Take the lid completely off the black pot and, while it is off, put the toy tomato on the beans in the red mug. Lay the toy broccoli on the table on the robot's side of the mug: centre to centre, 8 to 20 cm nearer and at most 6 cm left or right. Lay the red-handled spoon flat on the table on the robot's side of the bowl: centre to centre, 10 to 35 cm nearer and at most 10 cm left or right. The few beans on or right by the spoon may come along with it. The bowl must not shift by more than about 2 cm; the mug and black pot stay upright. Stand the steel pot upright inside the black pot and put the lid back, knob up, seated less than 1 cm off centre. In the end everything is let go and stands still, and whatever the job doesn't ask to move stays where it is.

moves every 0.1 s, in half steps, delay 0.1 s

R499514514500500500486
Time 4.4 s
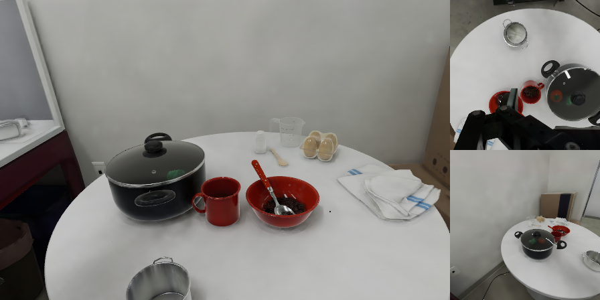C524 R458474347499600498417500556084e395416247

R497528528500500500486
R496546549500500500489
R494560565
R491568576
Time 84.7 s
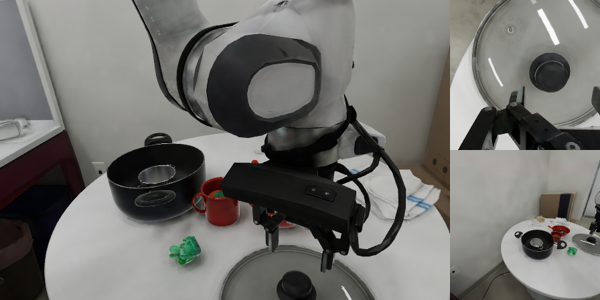C524 R522584332500600500416500555070e455434294

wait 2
R498520499
R498538499
R500536500
R503548502
R508552503
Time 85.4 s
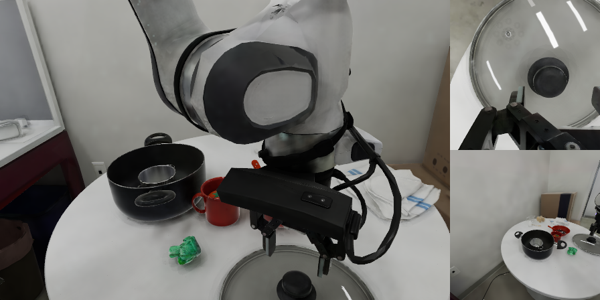C524 R521586331499600499416500555070e456435294

R509552504
R511550506
R512544507
R514540508
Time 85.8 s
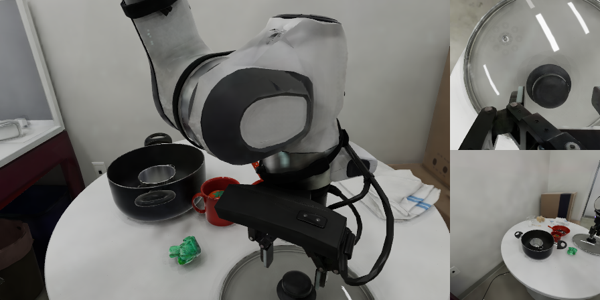C524 R520591330499600499416500555070e458437295

R516538509
R517538510
R517538510
R516532509
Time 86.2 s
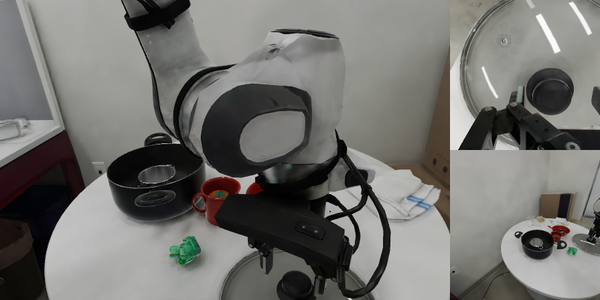C524 R520594330499600499416500555070e459439296

R514526511
R514522511
R514518511
R514518511
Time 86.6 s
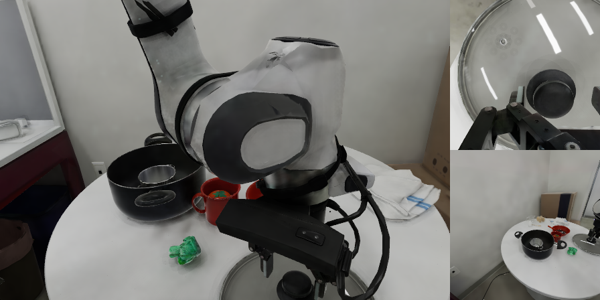C524 R520595330499600499417500555070e460440297

R514518511
R511518508
R508514506
R505508504
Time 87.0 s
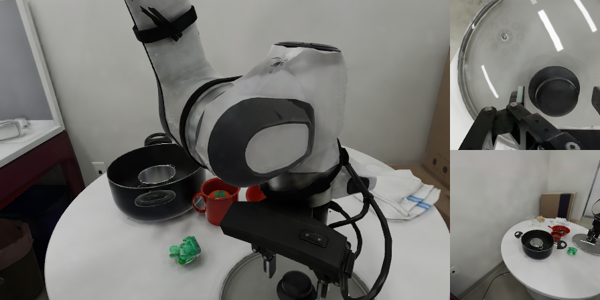C524 R522597331500600500416500555070e461441297

hold
hold
R498496499
R498496499
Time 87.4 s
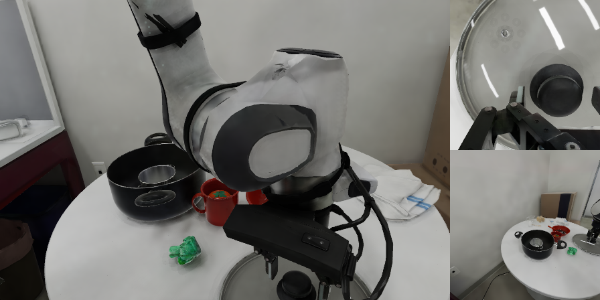C524 R522598331500600500417500555070e462442298

R497496498
R497496498
R497496498
R497496498
R497496498
R496496499
R496496499
R496496499
R497496498
R497496498
R497496498
R498496499
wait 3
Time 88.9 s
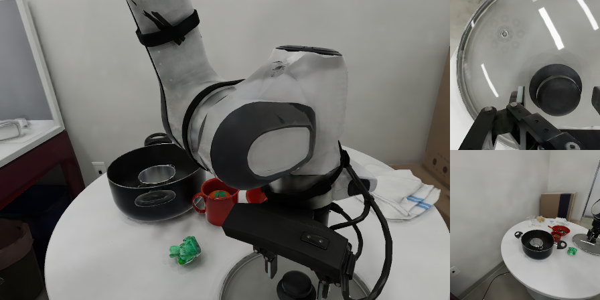C524 R522597331500600500417500555070e462442298

hold
hold
R500502500500500500460
R500502500500500500460
R500502500500500500460
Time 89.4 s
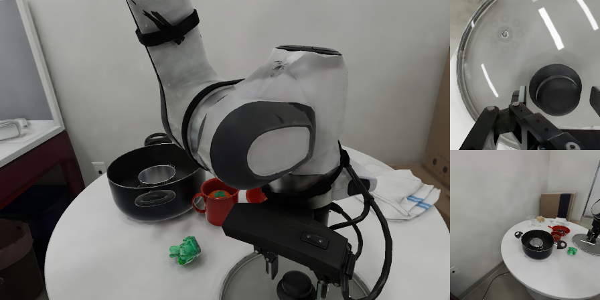C524 R522597331500600500417500555057e462442298

R500502500500500500460
R500502500500500500460
R500502500500500500460
R500502500500500500460
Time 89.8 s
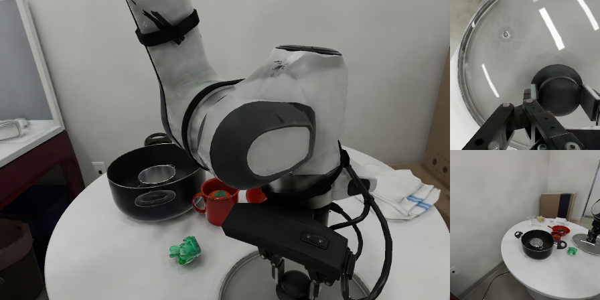C524 R522597331500600500417500555045e462442297

R500502500500500500460
R500484500
R500466500
R499438502
R496412505
R490390513
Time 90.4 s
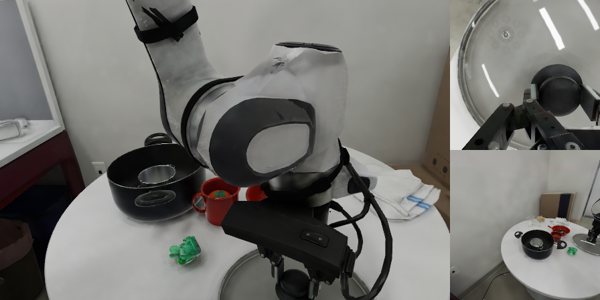C524 R522595331500600500417500555045e460439296

R484378521
R473382530
R464388538
R453402547
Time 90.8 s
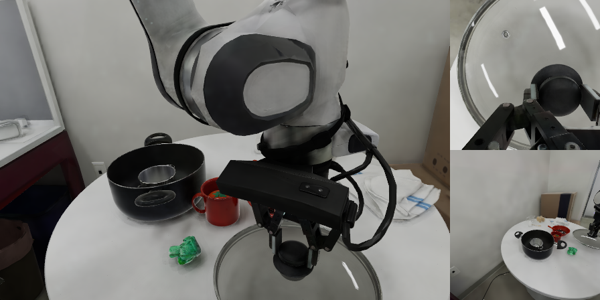C524 R520580335499600500416499555045e452432294

R447412555
R443426560
R443434563
R444446565
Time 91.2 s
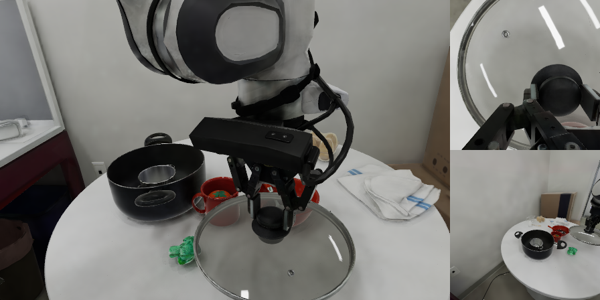C524 R512571344499600501416499555045e445427293

R444454568
R444458568
R446464569
R445466571
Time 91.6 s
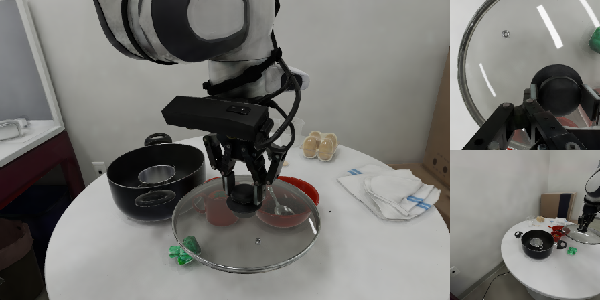C524 R502568355498600501416498555045e440425295

R447470571
R447470571
R448470573
R451470576
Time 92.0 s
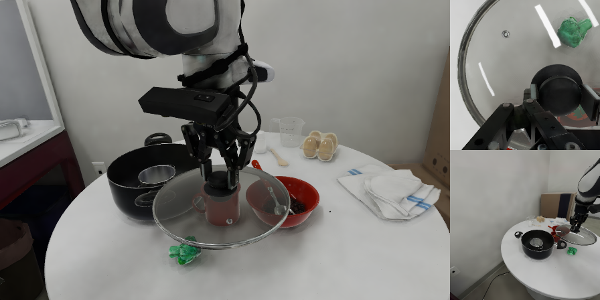C524 R491567366498600501416498555045e436424298

R453468580
R453470583
R455472584
R454474585
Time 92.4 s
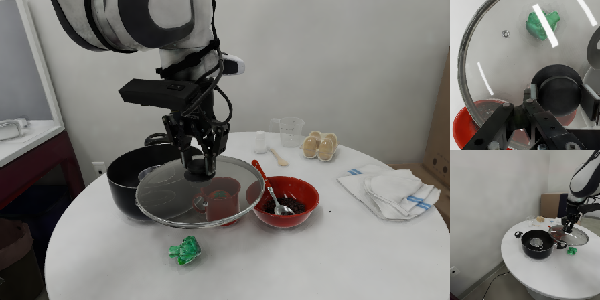C524 R482565375498600501416498555045e434424300

R455478587
R456482589
R456486589
R456486592
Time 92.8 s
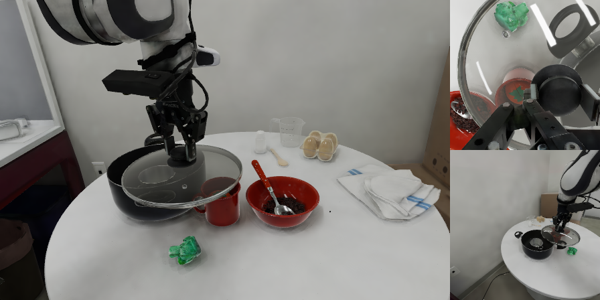C524 R472563386498600501416498555045e431425303

R456486592
R456486592
R455486594
R460488590
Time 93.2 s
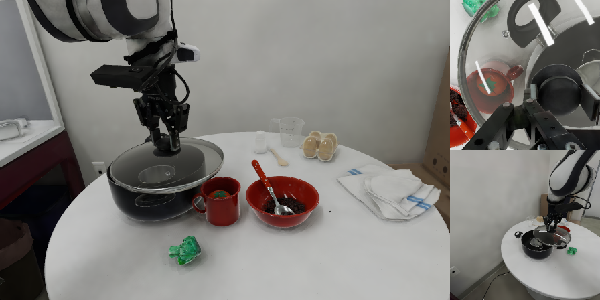C524 R463562397498600501416498555045e430427308

R473490572
R482490564
R488490556
R488490553
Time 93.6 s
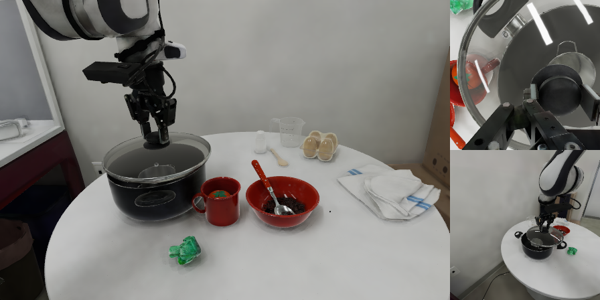C524 R457562405498600501416498555045e429429312

R490488550
R491490546
R495490541
R497490538
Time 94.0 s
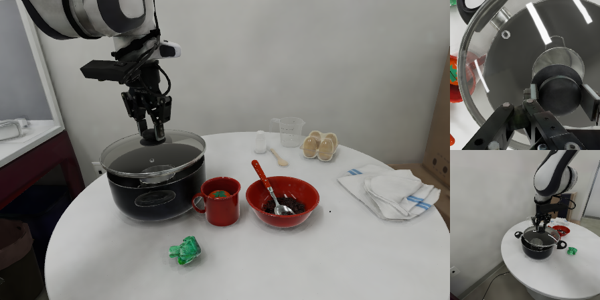C524 R454562409498600501416498555045e428430314

R498490536
R497488535
R498488533
R501490528
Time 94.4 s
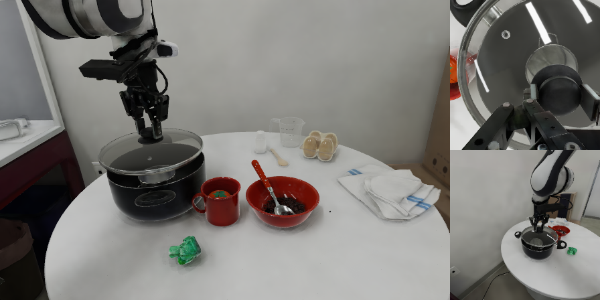C524 R452562412498600501416498555045e428431315

R504490525
R509490522
R510490520
R508490519
